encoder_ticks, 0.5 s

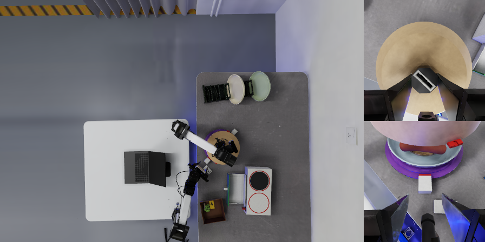R joints 73 85 41 -4 19 18, 172 33 67, 49 50 -71, 72 -69 1, 55. L joints -32 94 98 -84 -12 -54, 292 156 208, 22 10 -97, 39 -92 -1, 40. Camera 63 333 2005, -1 0 -100, 100 -2 -1
2874,3020,2514,2004,2259,2249,55,1686,3122,3160,1093,1908,1430,40

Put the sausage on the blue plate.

2852,3104,2531,2076,2247,2233,55,1686,3116,3123,1121,1906,1430,0
